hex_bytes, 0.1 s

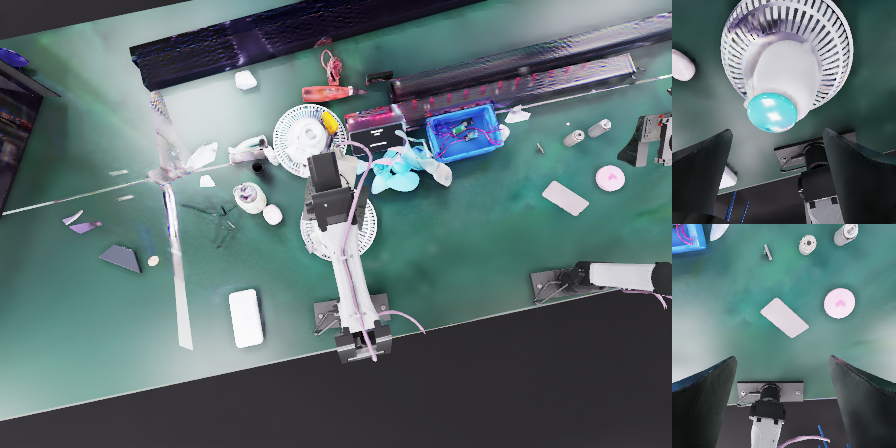R 664 786 286, -5 88 46, 99 -1 13, 87. L -8 894 162, 6 97 25, 98 -1 -19, 87. Camera 1090, 0 99 16, 100 0 0

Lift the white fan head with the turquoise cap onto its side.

8008008008008008000007FD808822800800800000
